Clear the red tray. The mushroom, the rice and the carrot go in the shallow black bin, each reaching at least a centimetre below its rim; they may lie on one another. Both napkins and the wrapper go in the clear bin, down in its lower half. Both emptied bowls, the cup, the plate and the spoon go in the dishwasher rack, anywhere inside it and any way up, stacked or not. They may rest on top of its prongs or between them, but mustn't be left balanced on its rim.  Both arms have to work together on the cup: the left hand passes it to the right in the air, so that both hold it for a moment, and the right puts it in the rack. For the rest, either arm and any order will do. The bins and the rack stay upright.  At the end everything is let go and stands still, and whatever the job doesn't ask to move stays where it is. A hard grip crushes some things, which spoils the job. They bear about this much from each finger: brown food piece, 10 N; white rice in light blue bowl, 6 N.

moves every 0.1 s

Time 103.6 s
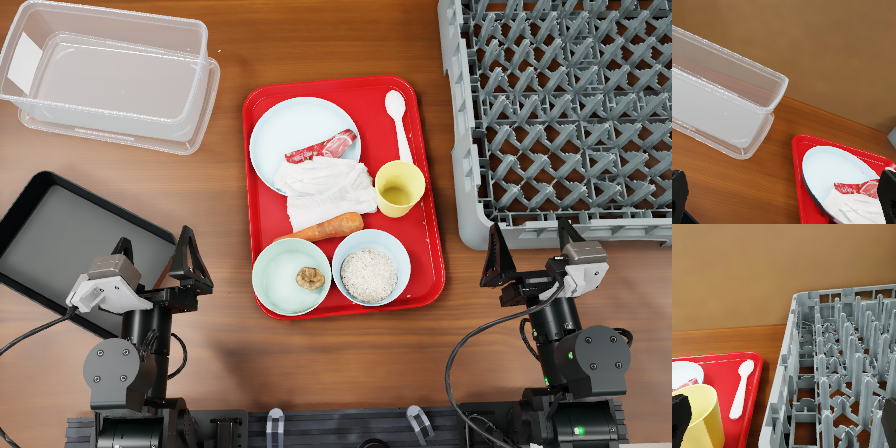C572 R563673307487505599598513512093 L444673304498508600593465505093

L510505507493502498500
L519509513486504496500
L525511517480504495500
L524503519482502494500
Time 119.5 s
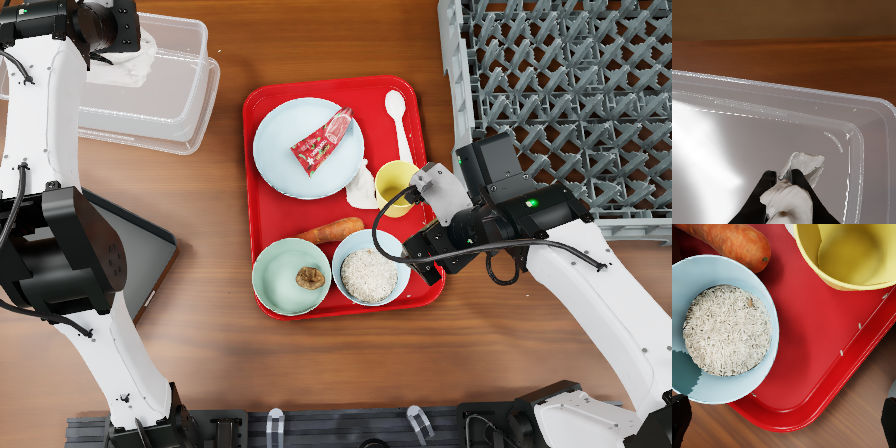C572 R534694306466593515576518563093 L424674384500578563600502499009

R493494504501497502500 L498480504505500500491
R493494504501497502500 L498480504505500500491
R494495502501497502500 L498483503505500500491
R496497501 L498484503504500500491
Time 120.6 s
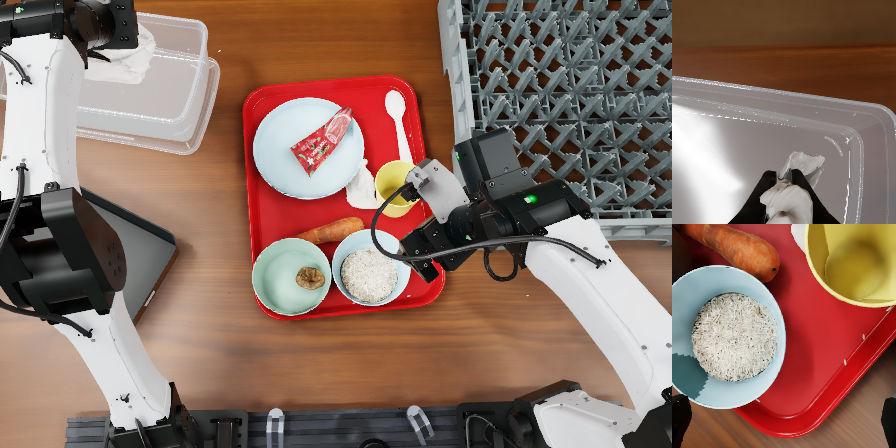C572 R532692307464592515574519565093 L423673385500577564600502499009

L499486502504500500491
L500489501
L500490500
L500490500
R500500500500500500460 L500504500501500500491
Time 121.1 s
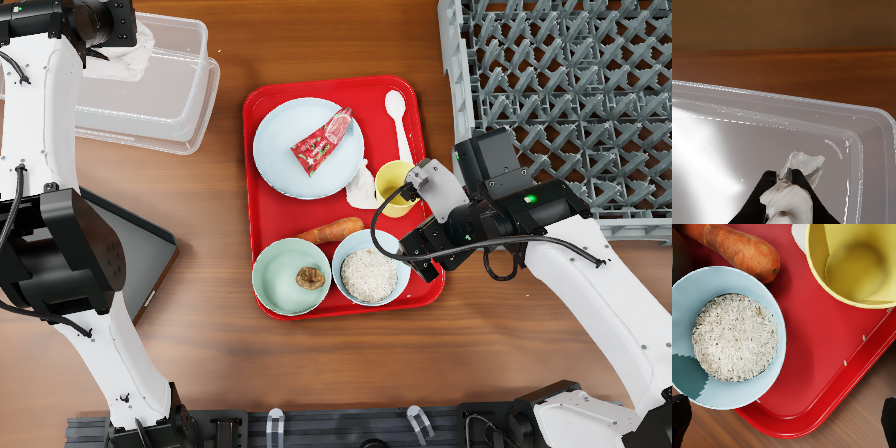C572 R532692307464592515573519565083 L423672385500576565600501499009

R500500500500500500460 L500519500
R500500500500500500461 L501535498497500500491
R500500500500500500479 L502546493494500499491
R500500500500500500490 L501546495494500499491
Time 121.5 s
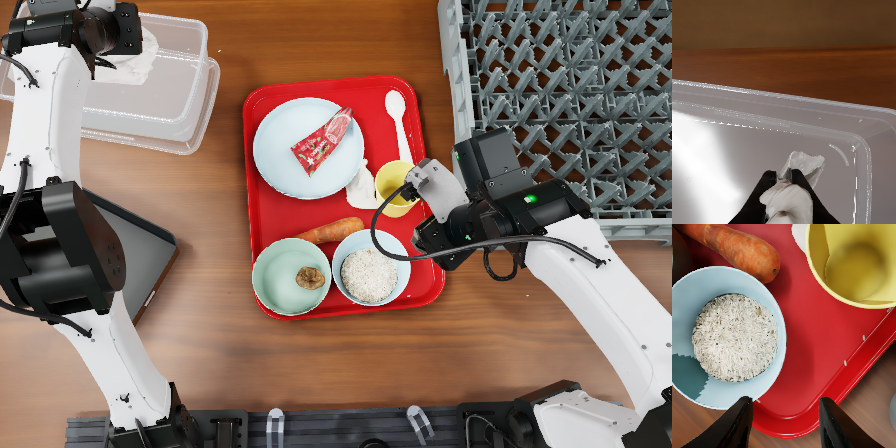C572 R532692307464592515573519565034 L423679386500575566600502499009

L501553495493500499491
R494513502 L501554495493500499491
R488526504 L501552493492500499491
R486535503 L501545493493500499491
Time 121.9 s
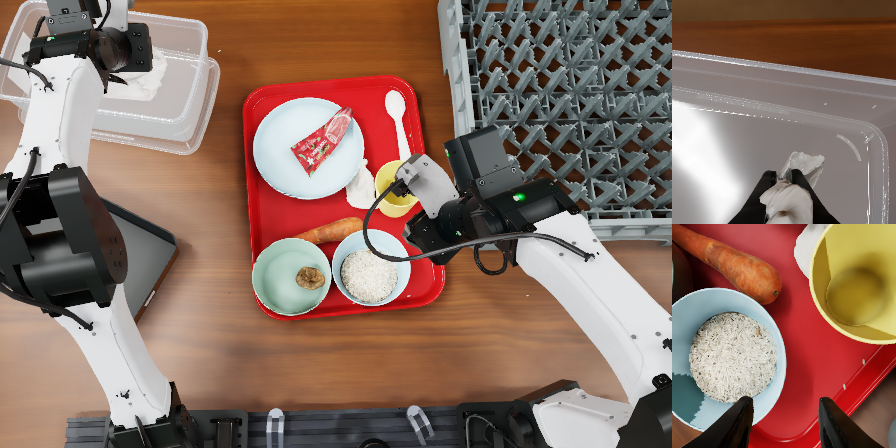C572 R528694310461591517571517568034 L423691386500578563600501498009

R495534494496502498500 L500533494495500500491
R499531492495503498500 L500530494495500500491
R500528496497504498500 L501532493494500500491
R500528496497504498500 L501532493494500500491
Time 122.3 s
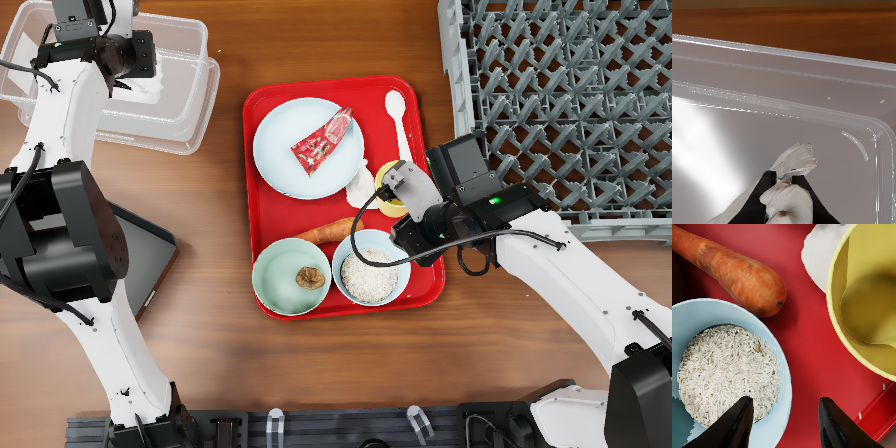C572 R525701311461590516571518568034 L423695386500578562600501498009

R501527493496504497500 L501531493495500500491
R503524493497503497500 L501527493496500500491
R504521494497503497500 L501525493495500500491
R505521494497503497500 L500524493495500500491
